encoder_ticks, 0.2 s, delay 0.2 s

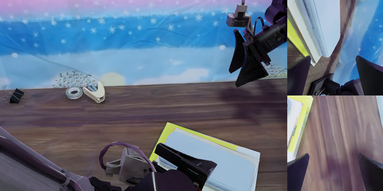R joints -2 136 127 -88 -50 -83, 437 -221 123, -4 77 -64, 97 -13 -21, 86. L joints -82 95 32 30 -41 -112, 142 -76 85, 74 -53 -41, 32 -27 91, 80. Camera -110 38 532, 75 -1 -66, -2 -100 0
2021,3590,3493,1049,1474,1107,86,1114,3127,2412,2384,1578,776,80

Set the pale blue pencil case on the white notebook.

2021,3590,3493,1049,1474,1107,87,1074,2973,2466,2175,1533,742,80
